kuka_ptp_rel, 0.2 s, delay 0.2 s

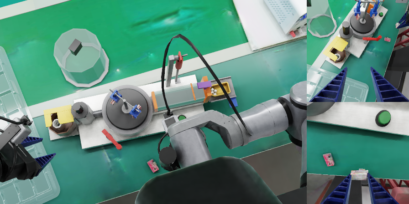R joints -52 -39 72 -126 -49 94 0, 193 -81 56, 6 0 -100, 8 -100 0, 36. L joints -28 101 -45 -115 131 40 149, 311 244 192, 17 -62 -77, -88 -45 17, 52. Camera 138 21 1119, 22 -7 -97, -29 -96 0

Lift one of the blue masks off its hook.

R: PTP_REL {A1 3.30, A2 2.31, A3 -2.73, A4 1.90, A5 2.42, A6 1.38, A7 19.38}
R: GRIP(0.0)
L: GRIP(52.4)
